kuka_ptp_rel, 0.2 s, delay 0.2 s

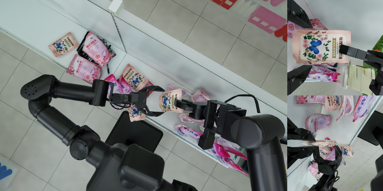R joints 20 -155 -41 -86 6 -71 3, 367 -27 279, 1 52 -86, -48 75 45, 15. L joints 79 97 68 -150 80 2 6, 351 7 186, 46 -87 -19, -88 -47 4, 103. Camera 265 93 989, 7 4 -100, 51 -86 0

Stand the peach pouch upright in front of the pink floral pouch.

R: GRIP(0.0)
L: PTP_REL {A1 -3.02, A2 -6.34, A3 2.87, A4 -0.91, A5 3.40, A6 3.98, A7 -5.71}
